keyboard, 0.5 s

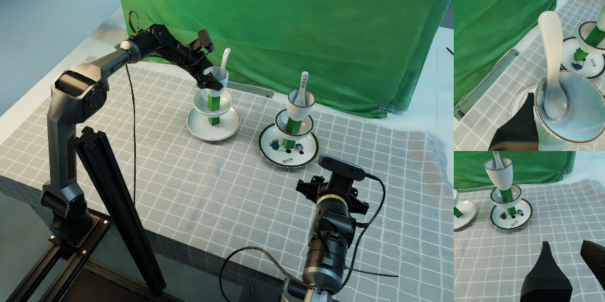R 235 657 429, 27 58 77, 93 5 -37, 43. L -32 678 819, 69 71 15, 24 -2 -97, 73. Camera 875, 0 78 62, 100 0 0

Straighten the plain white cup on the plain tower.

L> a3 r1 s4 i1 l1 x41
